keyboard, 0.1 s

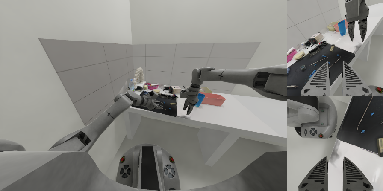R 375 492 564, -2 100 0, -3 0 100, 52. L 139 436 591, 67 53 52, 43 30 -85, 45. Base. Camera 561, 0 50 87, 100 1 0

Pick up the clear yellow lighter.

R> x1 L> x1 B 4 -3 0.4
